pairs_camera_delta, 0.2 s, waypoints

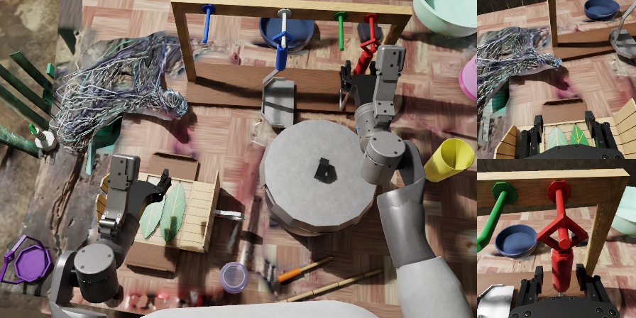R 255 -193 870, 5 -76 65, 100 4 -3, 45. L -179 26 839, 15 -59 79, 98 17 -6, 58. Camera 967, 0 -35 -94

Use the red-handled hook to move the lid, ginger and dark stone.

R: position x=+2 y=+2 z=+1 rotation rx=-0.2 ry=-0.5 rz=+0.9 grip=-1 | L: position x=+0 y=+0 z=+0 rotation rx=+0.1 ry=+0.0 rz=+0.0 grip=-1
